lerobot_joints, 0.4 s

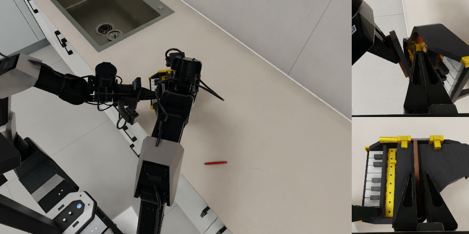R joints 26 129 -125 34 15 -12, 488 -58 140, 57 59 -58, 71 -70 -1, 5. L joints -42 118 -75 -30 1 93, 419 -42 117, 70 -66 -28, -20 19 -96, 0. Camera 96 -385 750, 40 33 -85, 63 -77 -1
{"right_j1.pos": 26.0, "right_j2.pos": 128.5, "right_j3.pos": -124.5, "right_j4.pos": 33.7, "right_j5.pos": 14.8, "right_j6.pos": -12.3, "right_grip.pos": 4, "left_j1.pos": -41.6, "left_j2.pos": 118.4, "left_j3.pos": -74.6, "left_j4.pos": -29.7, "left_j5.pos": 0.5, "left_j6.pos": 92.7, "left_grip.pos": 0}

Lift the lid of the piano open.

{"right_j1.pos": 26.0, "right_j2.pos": 128.5, "right_j3.pos": -124.5, "right_j4.pos": 33.7, "right_j5.pos": 14.8, "right_j6.pos": -12.3, "right_grip.pos": 0, "left_j1.pos": -41.4, "left_j2.pos": 121.2, "left_j3.pos": -80.3, "left_j4.pos": -27.1, "left_j5.pos": 0.4, "left_j6.pos": 92.8, "left_grip.pos": 0}
